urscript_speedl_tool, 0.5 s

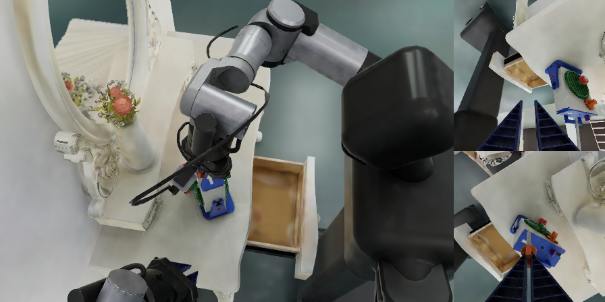R -59 794 393, -18 98 0, -79 -14 60, 7. L -82 874 178, 33 86 38, -76 0 65, 20. Camera 1124, 0 87 49, 100 0 0

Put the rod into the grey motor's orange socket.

speedl(in_tool([-0.054, 0.055, -0.007, 0.10, -0.18, 0.66]), a=5) # right
rq_move(255) # right
speedl(in_tool([0.000, -0.001, 0.000, 0.00, 0.00, 0.00]), a=5) # left
rq_move(205) # left
